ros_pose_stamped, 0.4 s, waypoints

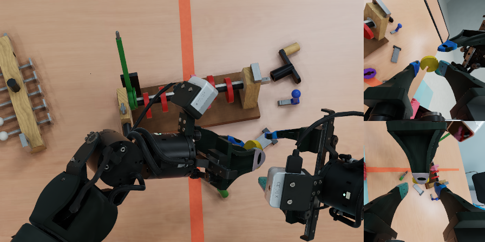R 213 -102 165, 47 64 -61, 86 -16 49, 53. L 227 -75 153, 9 -89 -44, -51 -42 75, 39. Camera 40 25 918, 30 -2 -95, -6 -100 0
right_pose: {position: {x: 0.2132, y: -0.1022, z: 0.1649}, orientation: {x: -0.625, y: -0.645, z: -0.437, w: 0.059}}
right_gripper: {position: 0.0531}
left_pose: {position: {x: 0.2268, y: -0.0753, z: 0.1530}, orientation: {x: 0.824, y: -0.202, z: 0.178, w: 0.499}}
left_gripper: {position: 0.0390}

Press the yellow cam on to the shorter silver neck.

right_pose: {position: {x: 0.2191, y: -0.0894, z: 0.1498}, orientation: {x: -0.624, y: -0.646, z: -0.435, w: 0.063}}
right_gripper: {position: 0.0536}
left_gripper: {position: 0.0000}
